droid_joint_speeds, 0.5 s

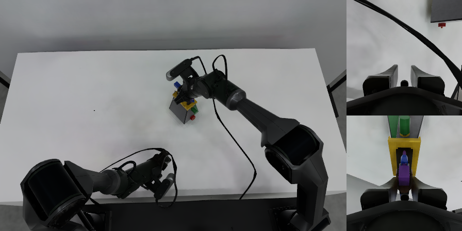R joints 28 124 -96 3 38 -7, 430 13 181, 37 31 -87, -65 76 0, 21. L joints -50 100 -17 -3 -27 93, 195 81 106, 42 -49 -76, 51 -56 65, 21. Camera 20 38 954, 38 2 -93, -1 -100 -2

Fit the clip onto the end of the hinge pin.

[0.00, 0.05, 0.06, 0.01, -0.11, -0.01, 1.00, 0.00, 0.00, 0.00, 0.00, 0.00, 0.00, 0.79]
